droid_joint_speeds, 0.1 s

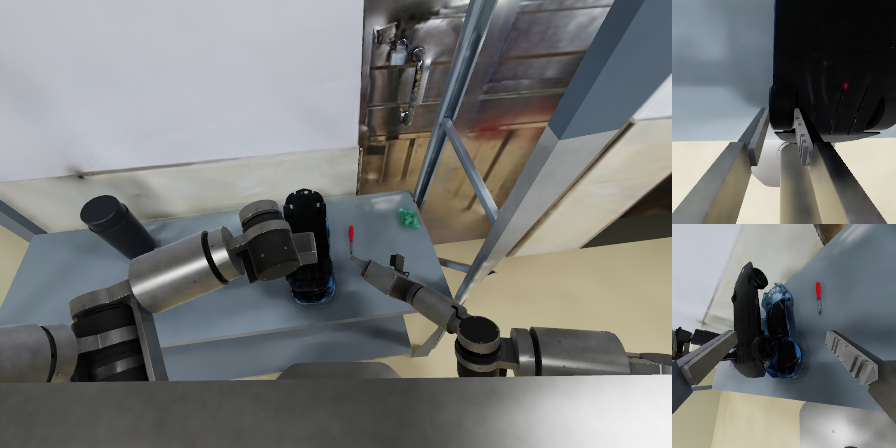R joints 118 -80 1 81 -33 -41 -45, 415 -70 155, 68 53 -50, 3 -71 -71, 78. L joints -115 -109 157 -71 -6 94 -75, 417 116 138, 17 0 -98, 12 -99 3, 21. Torso joints 10. Base. Camera 83 1 826, 55 0 -83, -1 -100 -1

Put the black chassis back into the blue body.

[0.00, 0.00, 0.00, 0.00, 0.00, 0.00, 0.00, 0.00, 0.03, -0.01, 0.00, 0.13, -0.03, -0.07, 0.01, 1.00, 0.000, 0.000, 0.000, 0.00]
